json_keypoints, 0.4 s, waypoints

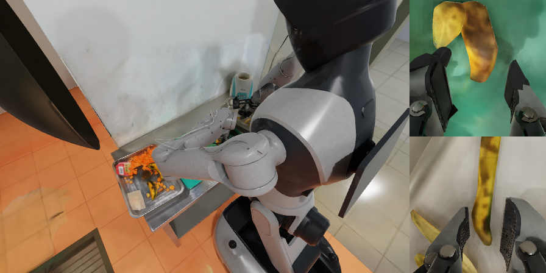R 402 -241 21, 31 29 -90, 76 -64 6, 27. L 335 11 39, 24 -14 -96, -73 -68 -9, 40. Camera -110 461 859, 49 -39 -78, -62 -79 0
{"right": {"points": [363.9, -275.3, 129.2, 383.7, -225.6, 19.2, 419.4, -255.7, 22.0]}, "left": {"points": [306.6, 27.5, 154.0, 313.3, -9.3, 36.0, 357.3, 31.6, 41.2]}}

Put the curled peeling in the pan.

{"right": {"points": [363.9, -275.4, 129.2, 383.6, -225.7, 19.2, 419.4, -255.6, 22.0]}, "left": {"points": [306.8, 28.1, 137.3, 313.2, -8.4, 19.3, 357.0, 32.0, 24.4]}}
